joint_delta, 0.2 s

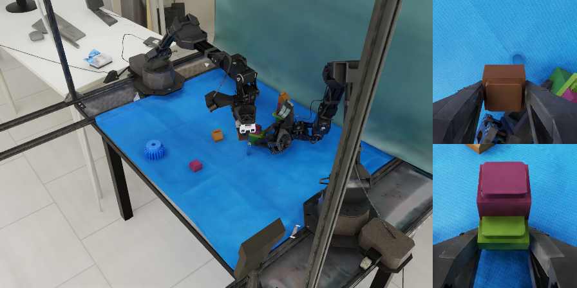R joints -35 27 44 -74 -59 21, 73 -61 18, -44 79 -42, 87 48 -1, 31. L joints -3 44 -43 0 89 119, -27 -84 110, -1 2 -100, 53 85 1, 31. Camera -711 -804 891, 48 60 -64, 78 -63 0

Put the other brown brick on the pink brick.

R500500498504500501485 L536469516500501606486
